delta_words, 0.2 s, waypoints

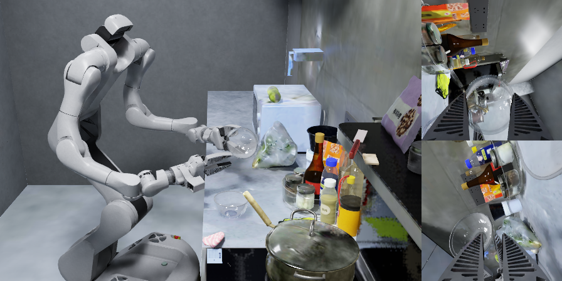R 68 700 1699, 89 -11 44, -5 94 34, 39. L 122 641 1758, 52 -20 -83, -24 -97 8, 96. Camera 864, 0 34 94, 100 0 0

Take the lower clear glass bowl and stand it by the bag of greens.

R right 10 up 1 away 4 tipnear 1 open 1 L right 0 close 39
